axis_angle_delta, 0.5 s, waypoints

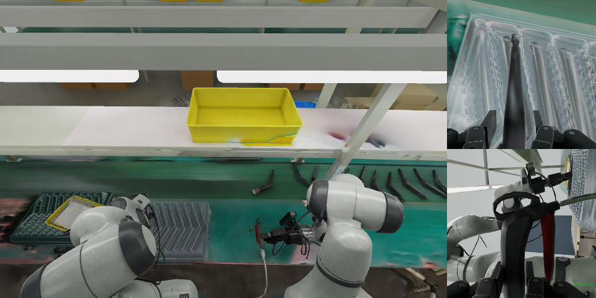R 245 -116 209, -11 98 18, -1 18 -98, 27. L 360 465 106, 27 7 -96, 22 -98 0, 43. Camera -68 53 1106, 68 0 -73, 1 -100 0

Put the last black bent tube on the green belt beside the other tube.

right position: 0.0 0.0 0.0; gripper: 0.0
left position: 0.0 0.2 -1.4; rotation: 0.96 -0.12 -0.25 0.2; gripper: 4.2
